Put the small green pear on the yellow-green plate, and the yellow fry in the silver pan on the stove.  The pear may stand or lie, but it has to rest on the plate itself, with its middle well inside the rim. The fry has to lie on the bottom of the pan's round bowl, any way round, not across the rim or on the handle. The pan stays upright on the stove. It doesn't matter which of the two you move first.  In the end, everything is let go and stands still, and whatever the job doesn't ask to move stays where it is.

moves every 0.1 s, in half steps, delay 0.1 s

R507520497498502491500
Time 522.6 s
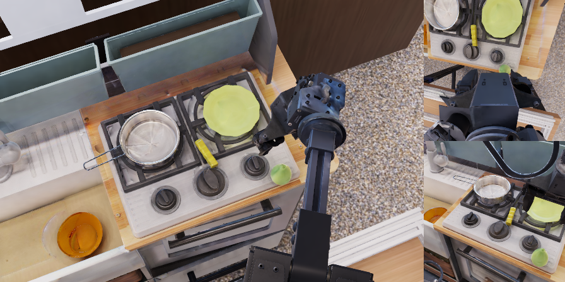C566 R525678325476597507416483449056

R515540490493504482500
R518552488492506478500
R513552487492504481500
R508540491492502486500
R507532492493500488500
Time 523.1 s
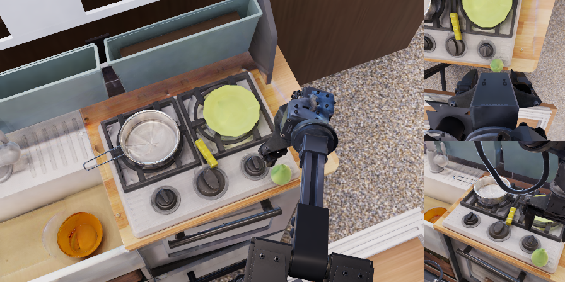C566 R529687323491599504412494454056

R506530495496500488500
R503526495495500491500
R503522495495500494500
R502514496
R500514497
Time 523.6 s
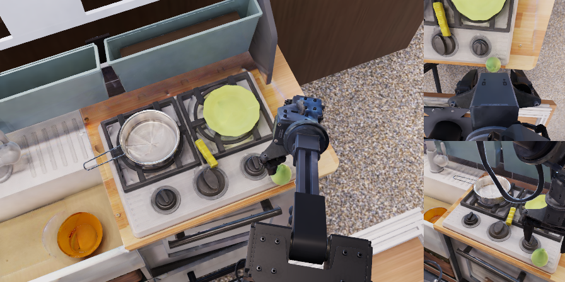C566 R530692322499600501411499455056

R500516497
R499518496
R499518496
R500514497
R500510497
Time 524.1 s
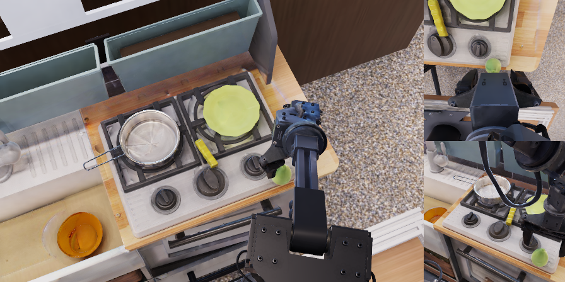C566 R530695322499600501411500455056

R500504497
hold
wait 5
R499518498
R496532498
R495538497
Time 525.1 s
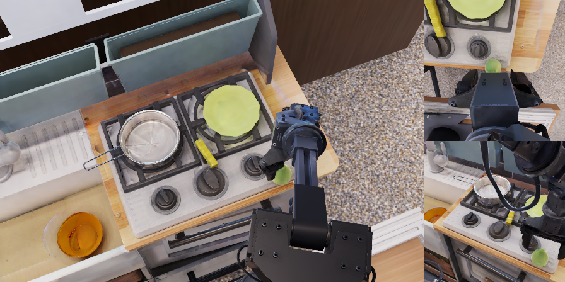C566 R530698322499600501411500455056

R496538498
R497534497
R499528498
R499514498500502500460
R500506500500502500460
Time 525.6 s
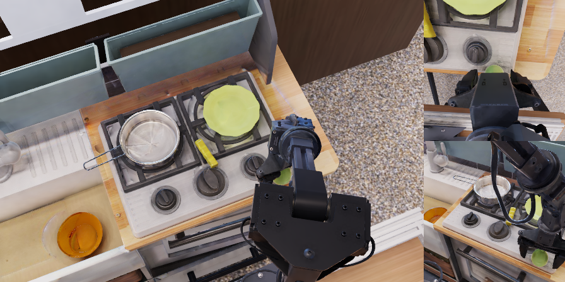C566 R530706322500600500411500455050

R498500501500500500460
R498500501500500500469
R498500501500500500470
R498500501500500500470
R498484501
R498468501
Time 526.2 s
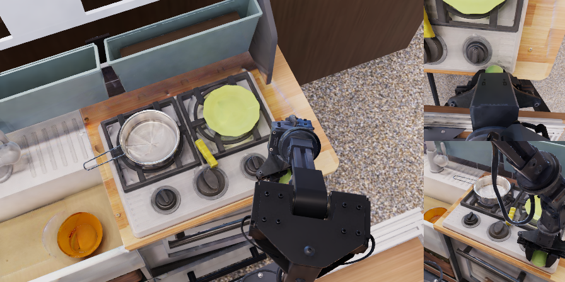C566 R530706321500600500411500455030

R495442507
R491422518
R494444518
R498476510
R500494500
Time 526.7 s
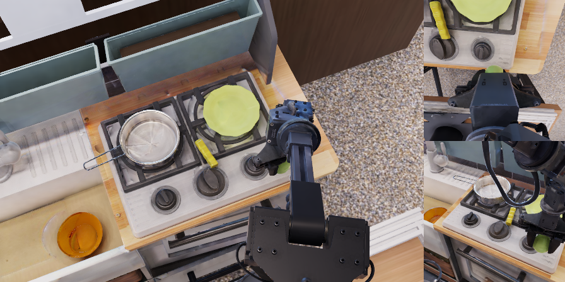C566 R528697323499600499411499455030

R500494500
R500494500
R500494500
hold
hold
hold
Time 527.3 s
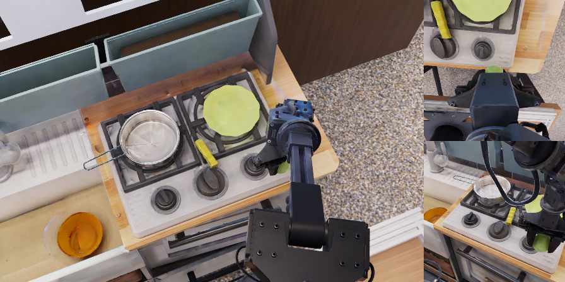C566 R528696322499600499411499455030

hold
R483500524
R466500548
R455500559
R453506556
R462504549
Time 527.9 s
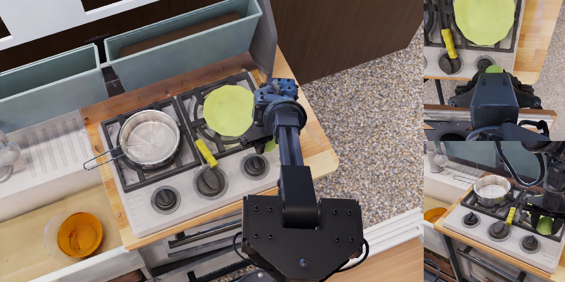C566 R522694332500600502410500456030

R462506549
R462510549
R462512546
R478510523
R484514518
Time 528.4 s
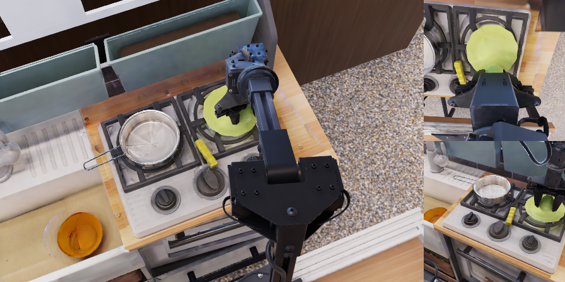C566 R513694344499600501411500455030

R485518520
R484520521
R486516514
R489512509
R494514505
